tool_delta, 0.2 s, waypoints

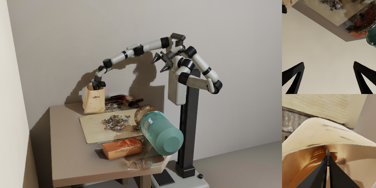R -351 650 1804, -18 97 -17, -80 -25 -54, 4. L 104 387 1574, -75 61 -26, 59 44 -68, 89. Camera 806, 0 34 94, 100 0 0

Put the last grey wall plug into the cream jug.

R503496511501500499496 L500500500
